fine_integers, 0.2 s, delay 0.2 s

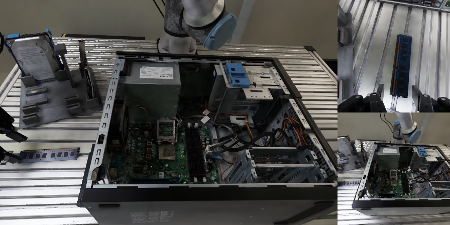R 460 -410 37, -7 36 -93, 99 15 -1, 50. Camera 719 -109 469, -64 9 -76, 6 100 7
46036,-41005,3691,-18486,-21388,-3375,5000

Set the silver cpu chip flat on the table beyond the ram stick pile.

45957,-35441,3490,-21436,-22700,-149,4517
